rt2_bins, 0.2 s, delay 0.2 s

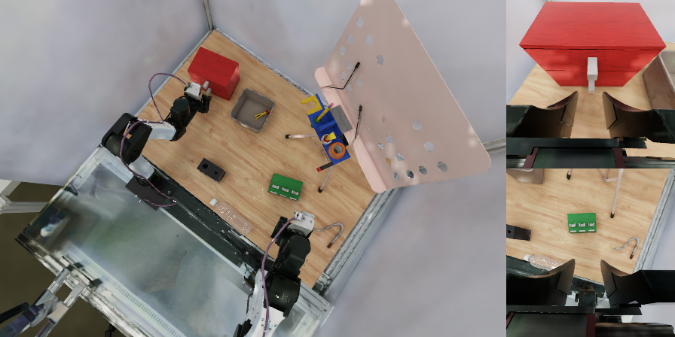R 197 -255 258, 69 19 -70, 29 -96 2, 53. L 442 357 65, 94 20 -27, 20 -98 0, 50. Camera 170 -107 1087, 13 8 -99, 60 -80 1

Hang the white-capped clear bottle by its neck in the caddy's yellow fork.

0 121 144 119 124 131 148 105 128 128 128 128 128 128 114
